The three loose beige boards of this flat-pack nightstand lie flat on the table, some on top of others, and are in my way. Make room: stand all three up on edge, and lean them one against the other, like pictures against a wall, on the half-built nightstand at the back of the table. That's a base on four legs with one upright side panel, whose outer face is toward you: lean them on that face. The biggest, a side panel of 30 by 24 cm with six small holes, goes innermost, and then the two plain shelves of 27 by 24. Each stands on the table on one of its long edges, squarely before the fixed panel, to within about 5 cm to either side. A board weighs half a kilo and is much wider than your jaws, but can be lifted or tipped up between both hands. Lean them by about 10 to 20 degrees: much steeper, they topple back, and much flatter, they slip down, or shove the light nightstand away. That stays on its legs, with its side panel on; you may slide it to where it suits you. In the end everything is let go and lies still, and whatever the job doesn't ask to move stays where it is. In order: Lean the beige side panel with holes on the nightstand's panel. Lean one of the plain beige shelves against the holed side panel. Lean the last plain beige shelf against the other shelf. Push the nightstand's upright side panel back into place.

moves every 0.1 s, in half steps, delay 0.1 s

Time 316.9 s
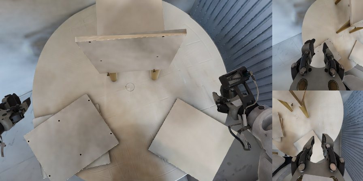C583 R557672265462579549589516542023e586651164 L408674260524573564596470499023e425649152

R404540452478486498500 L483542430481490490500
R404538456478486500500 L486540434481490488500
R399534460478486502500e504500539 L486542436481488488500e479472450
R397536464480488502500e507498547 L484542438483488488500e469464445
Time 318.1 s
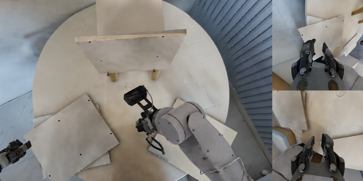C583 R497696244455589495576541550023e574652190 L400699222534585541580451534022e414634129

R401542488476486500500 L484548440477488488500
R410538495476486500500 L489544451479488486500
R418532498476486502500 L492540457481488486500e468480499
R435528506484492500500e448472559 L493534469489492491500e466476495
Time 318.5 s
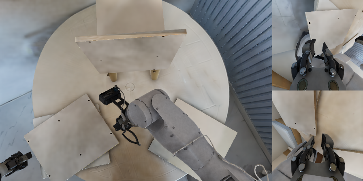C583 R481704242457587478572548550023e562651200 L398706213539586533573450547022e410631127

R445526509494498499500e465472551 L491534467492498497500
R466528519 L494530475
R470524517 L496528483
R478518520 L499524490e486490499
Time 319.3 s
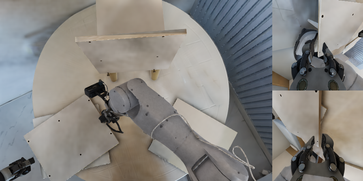C583 R469713247457586473571551549023e550643212 L397715206540587529570450551022e405627126

hold
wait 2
R498502500 L504504502
R496506500498498502500 L505508507
R496508498 L507508509
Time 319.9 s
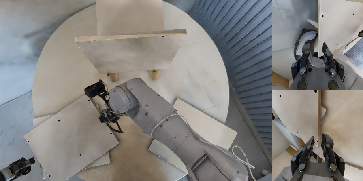C583 R469713247457586472570551549023e549643213 L397716207540587529570450550022e405627127

R496506500 L507508509
R496506500e505492511 L507508509
R496508498e505492513 L507508507
R504514500 L506510505
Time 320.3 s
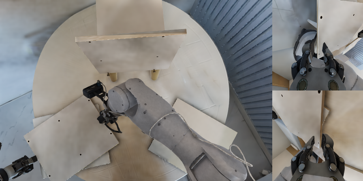C583 R467714247456585471570552549023e548642214 L399718208540587529571450550022e405628128

R502514500 L506512505
R500508500 L504508504
R496508498 L506508505
R494510497 L506510505
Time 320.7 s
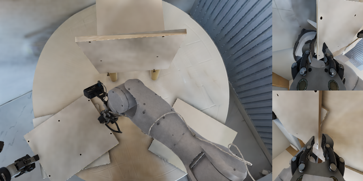C583 R467716247457585472570552549023e548642214 L399720209540587529571450551022e405629128

R496508496 L506508503
R498508498e503494508 L502506502
R500512500e503494508 L502508502
R508514505 L502510502
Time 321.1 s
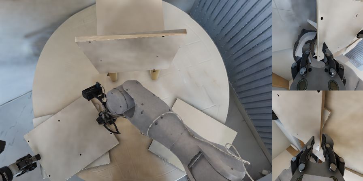C583 R466718246456585471570552549023e547641215 L400721209540587529570450551022e405629129

R506512503 L502510500
R500510500 L500510500
R500500500 L500500500
hold
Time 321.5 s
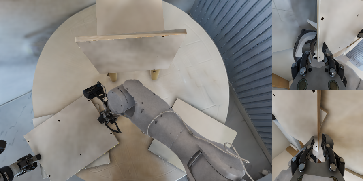C583 R466719247457585471570552549023e547641215 L400722209541586530571450550022e405630129

hold
R502504498
R500502498 L504496500
R494498495 L508494503
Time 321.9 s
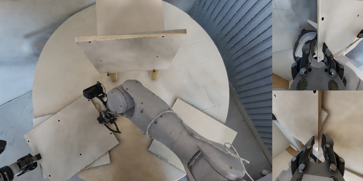C583 R466718246457586472570552549023e547641215 L400722209540587529570450551022e405630129

R489496493 L511496507
R485498490 L513498507
R483496490 L515498508
R483496490 L515496510
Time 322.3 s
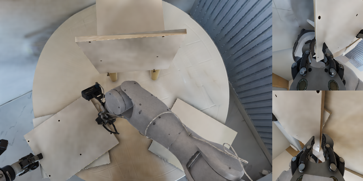C583 R464718246457586472571551549023e546641215 L402721210540587529571451551022e406630129

R483496488 L519494512
R479492486 L523492514
R475486484 L525486514504504496500
R472482481e495494508 L529482517505504494500
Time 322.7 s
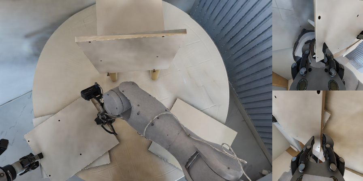C583 R464718246459587473572549548024e546640215 L402721210538588528571453552024e406630128

R470470481497496506500e501492508 L529472515505502494500
R470458481497494508500 L530464517505504494500
R468444483497496508500 L529454517505504494507
R466438481497496510500 L527448515505504494500
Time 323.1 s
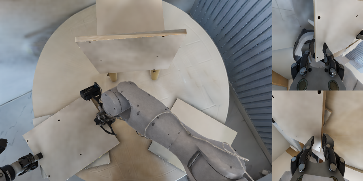C583 R465715245460588473574548548026e547640217 L403716210537589528571454552026e406629127

R466436481499494510506 L527448515505504492500
R468440481497496510500 L527452513505504492500
R468456483497496510500 L527466515507504493500
R468470481497496510500e497494508 L527480513505504492500e494494497
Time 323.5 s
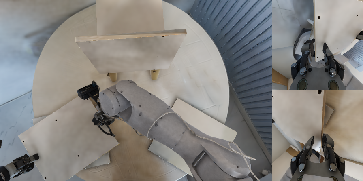C583 R464708246460588473573548548027e550639218 L402709211537589528572454552026e406626125

R468478479497496510500 L529488513505504492500e494496499
R470478481497494508500 L529490513505504492500
R470478479497494508500 L531490511505504492500
R470480479497494508500 L531490511505504492500
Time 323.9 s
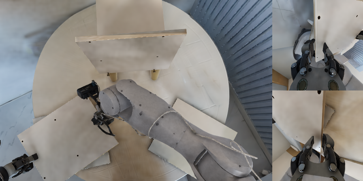C583 R464708246460588473573548548027e551639218 L402709211537589528571453552026e405626125

R470480479497494508500 L529490511505504492500
R468480479497496510500 L529490513505504492500
R468480479497496510500 L529490513505504492500
R484476480505498513500 L540484520510506497500
R500472482510502517500 L552480527518510502500
R516466481516506520500 L565470534524516504500
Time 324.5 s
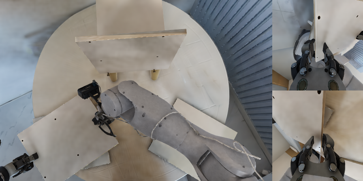C583 R466706247456587479573548549027e557640216 L404708213534588532574454549026e406625124

R524462480520508522500 L569462537528520505500
R532458479524510522500 L574456541530524505500
R538458478524512520500 L578456544532524505500
R540458478524512520500 L582456548532526505500
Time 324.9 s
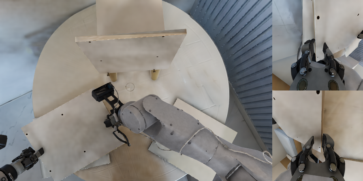C583 R475702247447585498573547550027e573644209 L410703219530585542583454533026e409624121

R540460478526514519500 L584458548532526505500
R542460480527514517500 L586458549534526503500
R540462480527512517500 L588458547532526501500
R514472479515504513500 L568470529520518498500
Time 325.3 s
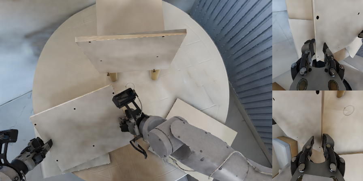C583 R490695249441576527577542549027e592644195 L421696230530577556591458508026e412624120

R514474479515504512500 L567470533520518496500
R523464488525508514500 L576466544528522499500
R514472483515504510500 L569470533522518496500
R512476483515504510500 L569472531520516496500
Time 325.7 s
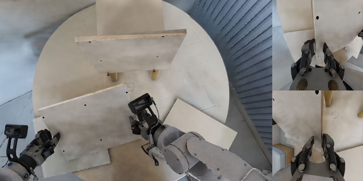C583 R498693249442571541579538548027e601641186 L428693236533570563592461495026e413626121

R519466494525506512500 L578466542528520499500
R511474487517502510500 L571470531522518496500
R511476489517502510500e518490460 L572472529523516494500e517520510
R516466500527504513500e521488454 L579468540528518497500e521526516
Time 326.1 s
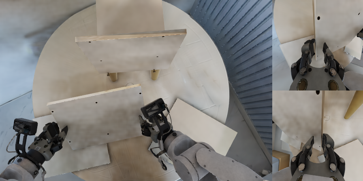C583 R506690251444561556582532547027e607638179 L435689243536561571592467482026e414628123

R509474493517502510500 L572474529521516494500
R509478495517500510500 L574476529523516494500
R517468510527502511500 L583474538530518497500
R512476505521500508500 L578476526523516494500
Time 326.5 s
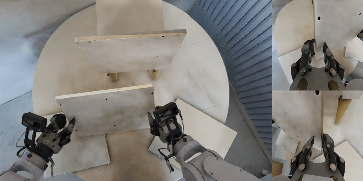C583 R515687255447549569585526547027e610635173 L444685252539548578592474470026e417632125

R511484509521496508500 L578480526523514494500
R518480522529494511500 L585480534530512497500
R513484515521496508500 L578482524523512494500
R510492521522494506500 L574492523521512494500
